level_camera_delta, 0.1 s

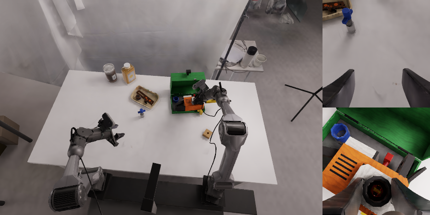R 234 941 631, -26 87 42, 83 -2 56, 34. L -218 888 384, 56 71 43, 61 0 -79, 55. Camera 1059, 0 86 51, 100 -1 0

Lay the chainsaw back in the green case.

R499488507507501502466 L500500500500500500501
